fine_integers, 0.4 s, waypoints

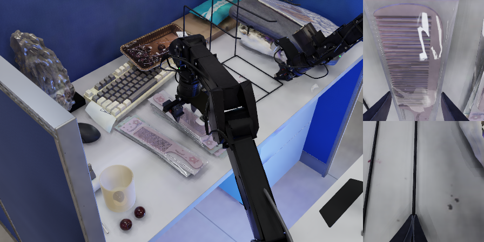R 421 -260 12, 62 9 -78, -6 -98 -16, 4. L 479 96 42, 13 -1 -99, 2 100 -1, 61. Camera -135 694 843, 52 -49 -70, -69 -73 0
42150,-26046,1221,-28397,1694,-9718,408,47857,9650,4249,278,30112,-206,6060

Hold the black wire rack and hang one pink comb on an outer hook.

42044,-25763,1217,-28342,1594,-9668,0,45816,9297,9455,-5353,29359,-5029,4702
